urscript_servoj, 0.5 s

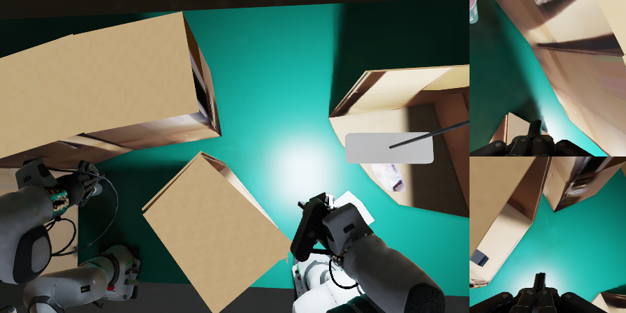R joints 28 -69 -11 -145 2 104 -51, 278 -304 500, 35 37 -86, 91 -33 23, 0. L joints 11 -53 -24 -137 -21 105 -76, 348 254 460, 31 -6 -95, 89 -32 32, 1. Camera 320 -211 1257, 10 10 -99, 1 -99 -10
servoj([0.4969, -1.2058, -0.1924, -2.5333, 0.0273, 1.8140, -0.8980]) # right
rq_move(255) # right
servoj([0.1852, -0.9224, -0.4121, -2.3863, -0.3681, 1.8264, -1.3225]) # left
rq_move(254) # left

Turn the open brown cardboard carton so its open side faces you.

servoj([0.6804, -1.0187, -0.2630, -2.4240, 0.0480, 1.8429, -1.1222]) # right
servoj([0.1900, -1.1465, -0.4703, -2.4379, -0.4753, 1.6907, -1.6647]) # left
rq_move(255) # left
